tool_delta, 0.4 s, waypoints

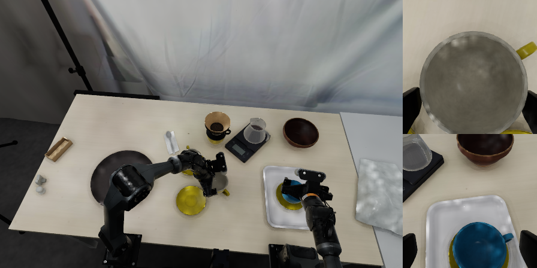R 374 832 346, 14 68 72, 98 0 -19, 99. L 62 966 408, 42 90 8, 15 1 -99, 99. Camera 1023, 1 83 56, 100 -2 0

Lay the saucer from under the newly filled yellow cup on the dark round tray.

R500500500500500500501 L441509442490493476501
